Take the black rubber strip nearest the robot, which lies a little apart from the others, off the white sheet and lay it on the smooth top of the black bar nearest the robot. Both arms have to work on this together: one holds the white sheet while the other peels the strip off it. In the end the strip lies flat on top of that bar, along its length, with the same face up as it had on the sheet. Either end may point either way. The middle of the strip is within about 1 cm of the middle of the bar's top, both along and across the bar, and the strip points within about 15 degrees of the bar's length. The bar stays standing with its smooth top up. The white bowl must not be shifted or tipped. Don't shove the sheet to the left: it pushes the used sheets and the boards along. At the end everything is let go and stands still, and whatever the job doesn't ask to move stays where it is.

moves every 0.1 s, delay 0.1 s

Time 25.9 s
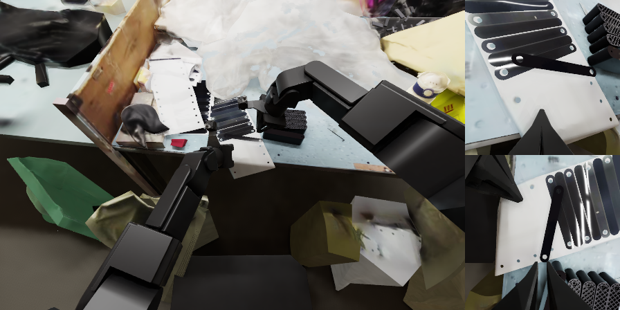C560 R522633347468595499497500600010e586570295 L501649338544568559589459481000e447609239

R503500500 L500505496
R493503504500507502520 L499505497
R486506508500513502520 L500505496
R484508500498509502512 L500505496
R478511495497506502500 L500505496
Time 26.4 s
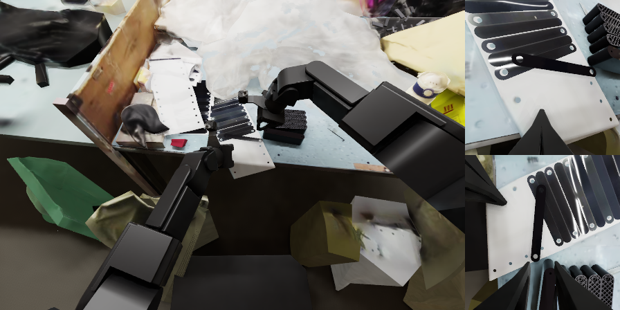C560 R522633351468595505509498600028e586571295 L501649338544568559589459481000e447609239

R478511498498507502500 L500505496
R482511499498507502500 L500505496
R488511496498504502500 L500505496
R493512495 L500505496
R495513496 L500505496
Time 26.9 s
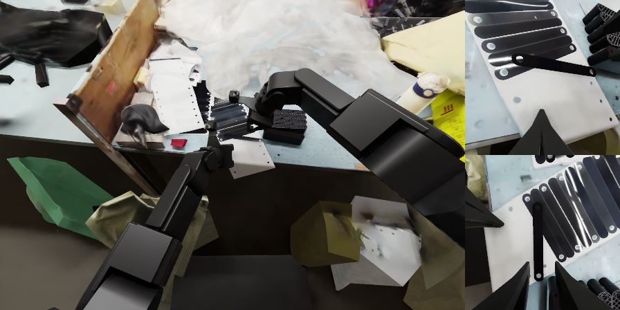C560 R516635352466594507519499598029e582574294 L501649338544568559589459481000e447609239

R495514496 L500505496
R493514495 L499505496
R494514495 L499505496
R495512494 L500505496
R495510494 L500505496
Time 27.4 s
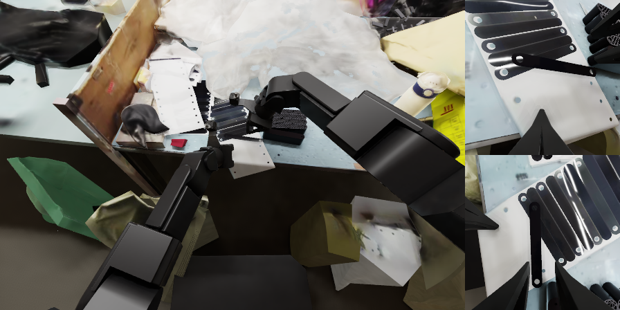C560 R515639353465593507520500598029e580574294 L501649338544568559589459481000e447609239

R495507494 L500505496
R495507494 L500505496
R494506494 L500505496
R494506494 L500505496
R495506495 L499505496
R498505496 L500505496
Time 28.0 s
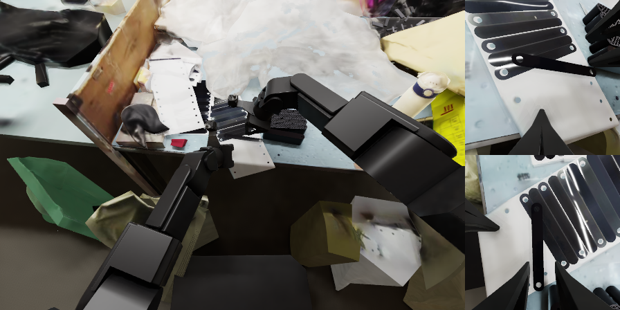C560 R514640352465593507519500598029e579574294 L501649338544568559589459481000e447609239

R501503498 L500505496
L500505496
L500505496
L500505496
L500505496
L500505496
R498506500 L500505496
R496512500 L500505496
R496510499 L500505496
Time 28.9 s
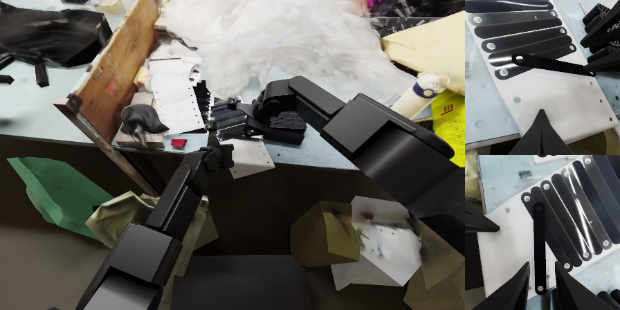C560 R514642351465594507519500598029e579575294 L501649338544568559589459481000e447609239

R495507499 L500505496
R495507501 L500505496
R496509500 L499505496
R496505500 L500505496
R498502502 L500505496
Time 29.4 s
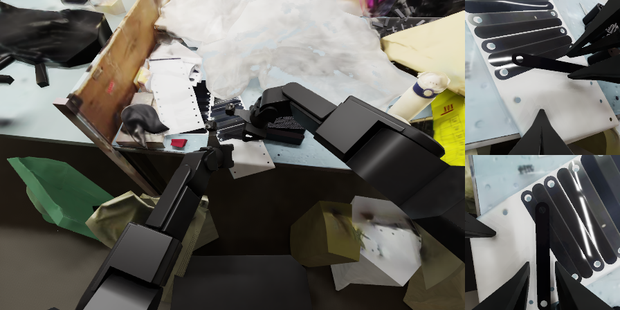C560 R512647350465594506519501598029e576575295 L501649338544568559589459481000e447609239

R499503502 L500505496
R499504502 L499505496
R498504502 L499505496
R498502503 L500505496
R498500503 L500505496
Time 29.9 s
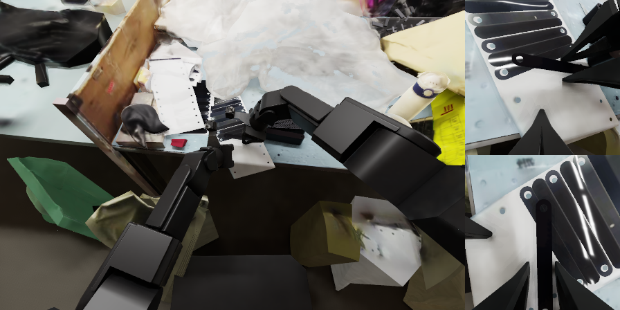C560 R512650350465594505519501598029e574575295 L501649338544568559589459481000e447609239

R498500503501500499481 L500505496
R499500503500500499481 L500505496
R498500501500500499489 L500505496
L500505496
R502500501 L500505496
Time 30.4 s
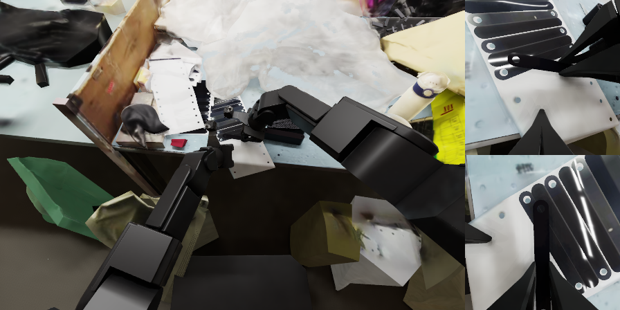C560 R511650351465593506519501598014e573575295 L501649338544568559589459481000e447609239

R502500501 L500505496
R502500501500500500506 L500505496
L500505496
R502500501 L500505496
R502500501 L500505496
L500505496
L500505496
L500505496
L500505496
L500505496
L500505496
L500505496
L500505496
L500505496
R500496500 L500505496
R500493500 L500505496
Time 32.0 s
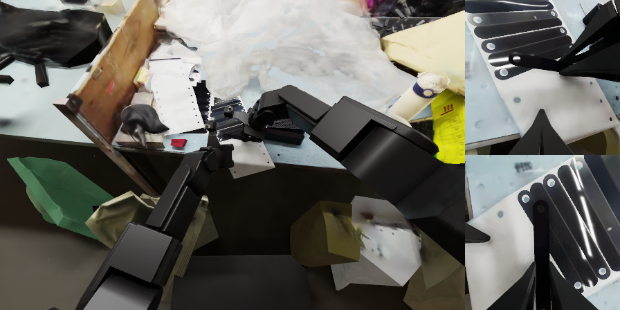C560 R512650351465594506519501598014e574574295 L501649338544568559589459481000e447609239

R499487501 L500505496
R498482502 L500505496
R499472502 L500505496
R499464502501500503500 L500505496
R502465501502500504500 L500505496
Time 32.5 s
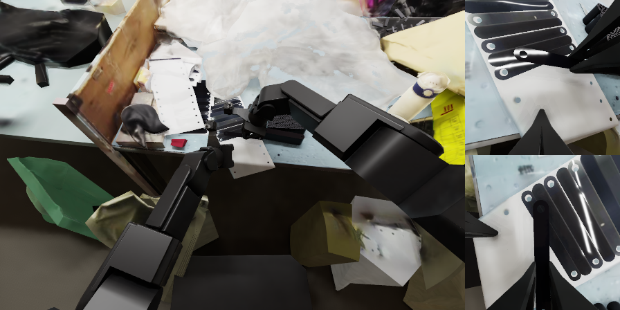C560 R513644350468595505520502598014e576574295 L501649338544568559589459481000e447609239

R508471499502500503500 L500505496
R521482495502501502500 L500505496
R531490493502501502500 L500505496
R535494491 L500505496
R530494493501502502500 L500505496
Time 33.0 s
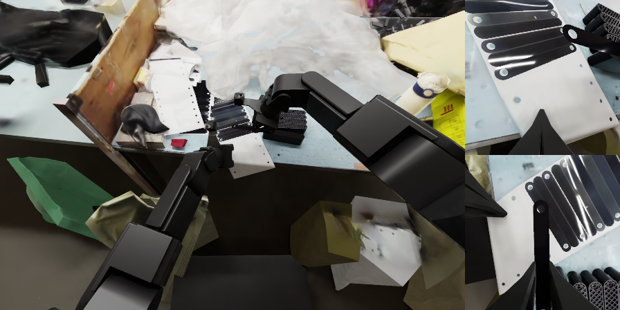C560 R522635349467594506520501598014e586575291 L501649338544568559589459481000e447609239

R521493495501502502500 L500505496
R509494496 L500505496
R509494497 L500505496
R510494497 L500505496
R513495497 L500505496
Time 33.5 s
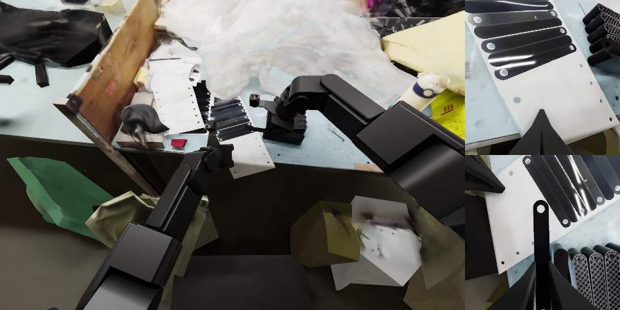C560 R530635347467594506522501598014e594576287 L501649338544568559589459481000e447609239

R511496497 L500505496
R507495497 L500505496
R506495497 L500505496
R507495497 L500505496
R508495497501501502500 L500505496
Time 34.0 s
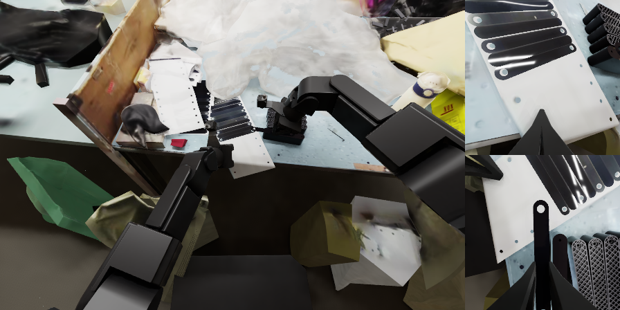C560 R535635346468595506522501597014e597575286 L501649338544568559589459481000e447609239

R505495498 L500505496
R502495499 L500505496
R500495499 L500505496
R500495499 L500505496
R500495499 L500505496
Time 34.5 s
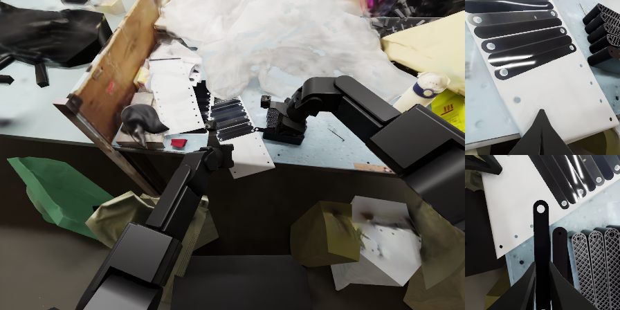C560 R537635346467594506523501597014e599575285 L501649338544568559589459481000e447609239

R501497500 L500505496
L500505496
L500505496
L500505496
L500505496
L500505496
L500505496
L500505496
L500505496
R507503503 L502499502
R514507506 L504494508
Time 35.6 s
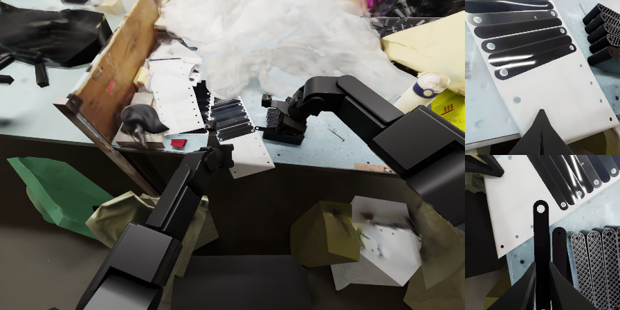C560 R537633346465594507522501597014e600576284 L501649338544568558589459481000e447609239

R522510511 L505486508
R526510513500502497500 L506479506
R521506515501501497500 L505469497503501498500
R516504514 L503460492505501497500
R511505509 L500456490507501497500
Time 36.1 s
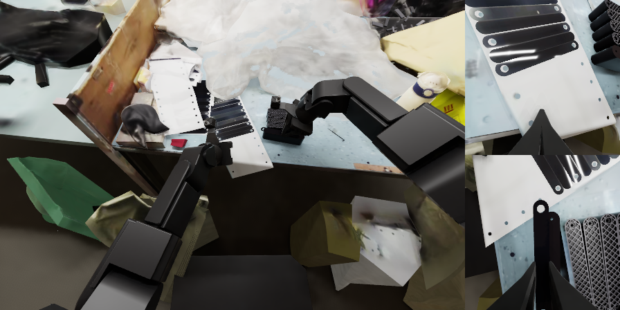C560 R543638348464593507522502597014e601574285 L499647336543573554590459484000e446609240

R507505506 L498459492507500498500
R504503505 L499462495506500498500
R502500505 L502468500506500498500
R501499506 L502471501506500498500
R501500506 L501474499505500498500
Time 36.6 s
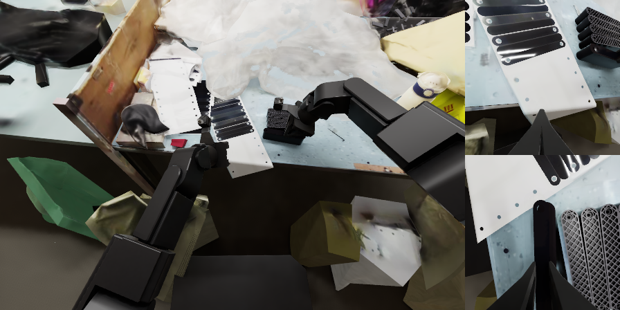C560 R546640349464593507523502597014e601573285 L497639331543572554590459484000e444610234

R501500506 L501474498506500498500
R500499505 L502475499506500498500
R499500505 L502475500505500498500
R499501505 L501475500505500499500
R500501505 L501476500505500499500
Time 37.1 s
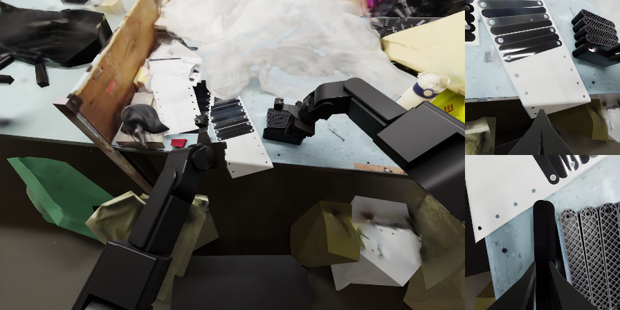C560 R546641349464593507523501597014e601573285 L496635329543572554590459484000e443610232

R501501504 L503478500505500498500
R501501503 L504480502505500498500
R500501503 L504481503505500498500
R499501503 L504482504505500498500
R500501503 L504482504505500498500
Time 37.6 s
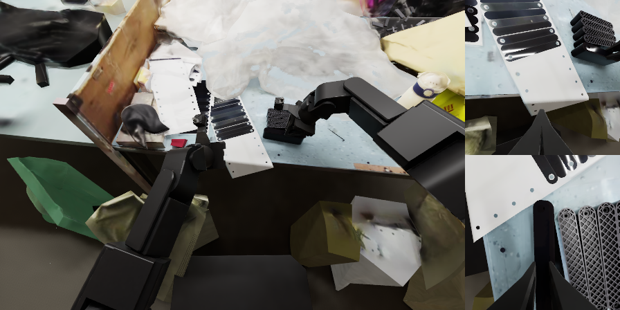C560 R546641350465593508523501597014e601573286 L495634328543572555590459484000e443610231

R498501501 L504483503505501498500
R497501500 L504482503505501498500
R497501499 L503487502503500499500
R497501499 L502493502
R497501499 L502496501
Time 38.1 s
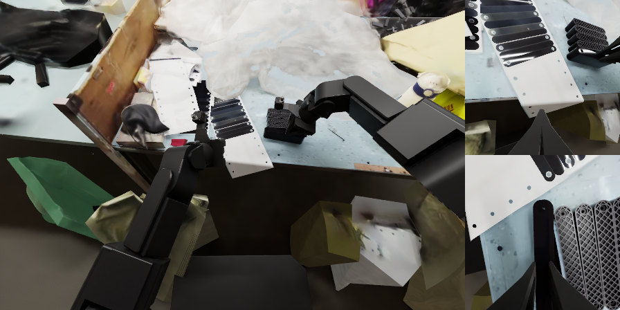C560 R547641350466594508523501597014e600572286 L496630328544570557589459482000e443610231

R498501499 L503497501
R499501499 L502498501
L501499501
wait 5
R500501501
R500501503
R501502502500500500516
R502501501500501500516
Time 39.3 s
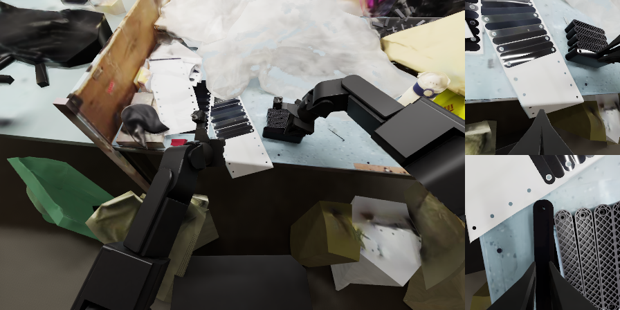C560 R546641351466594508522500598016e599572287 L496630328544570557589459482000e443610231

R502501500500501500511
R502501500
R502501499
R502501499
R502501500
R502491499
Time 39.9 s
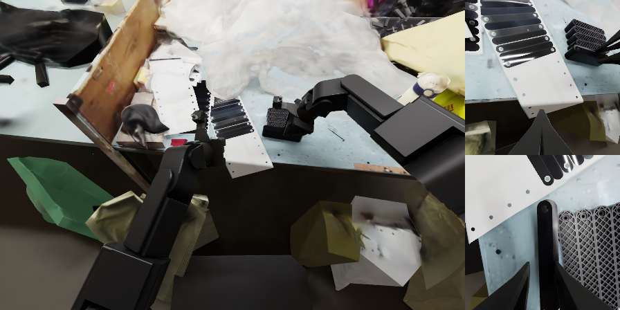C560 R546641351466594508522500597028e599572287 L496630328544569557589459482000e443610231

R503482499
R503466500
R509453502
R515447503503500501500
R514445504503500501500
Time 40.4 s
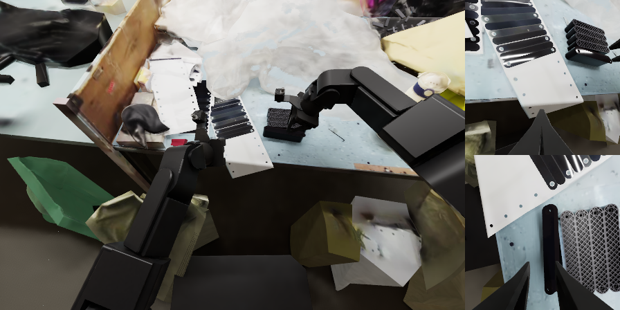C560 R547631349467594504523504597028e602571286 L496630328544569557589459482000e443610231

R508461506504500502500
R504474510506499502500
R503486507504500501500
R504489506
R504489506
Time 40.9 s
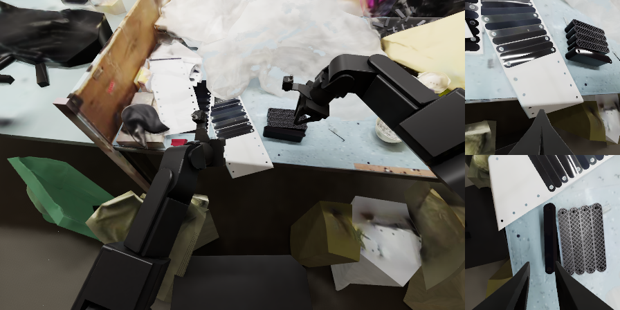C560 R549622348466594505522503597028e607569285 L496630328544569557589459482000e443610231

R504489505
R504490505
R503492505
R501496503
hold
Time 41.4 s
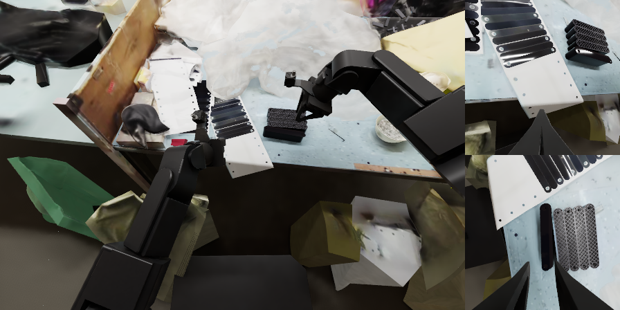C560 R550619350466594507522501597028e608568285 L496630328544569557589459482000e443610231

hold
hold
hold
hold
hold
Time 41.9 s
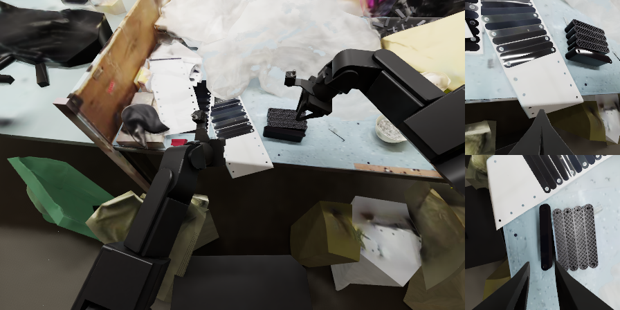C560 R550619350466594507522501597028e608568285 L496630328544569557589459482000e443610231

hold
hold
hold
hold
hold
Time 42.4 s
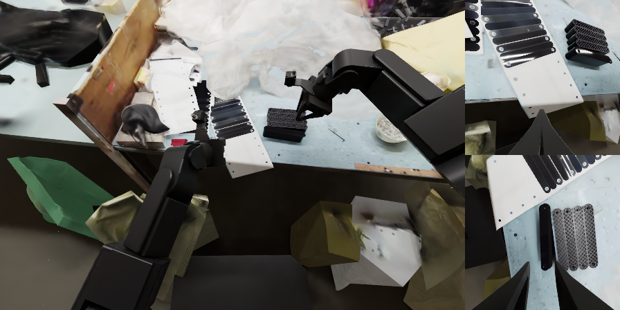C560 R550619350466594507522501597028e608568285 L496630328544569557589459482000e443610231

hold
hold
hold
hold
hold
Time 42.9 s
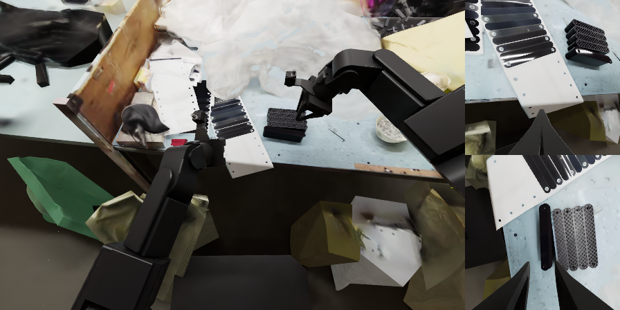C560 R550619350466594507522501597028e608568285 L496630328544569557589459482000e443610231

done
